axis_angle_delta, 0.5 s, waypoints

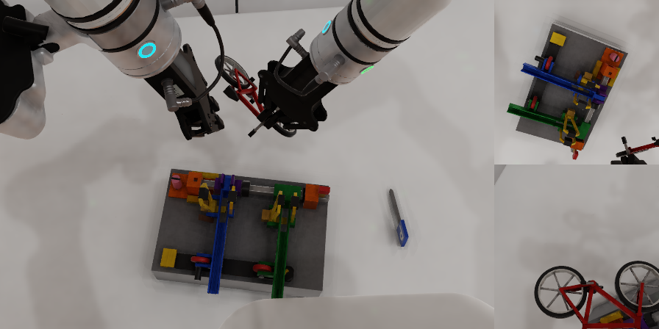R 412 -25 187, 10 41 -90, -68 -64 -37, 5. L 361 44 290, 9 -28 -95, 99 16 5, 14. Camera 87 33 753, 42 -4 -91, -10 -100 0

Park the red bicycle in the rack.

right position: -2.3 1.7 2.9; rotation: 0.15 0.59 -0.79 20.4; gripper: 0.0
left position: 0.0 0.0 0.0; gripper: 1.3
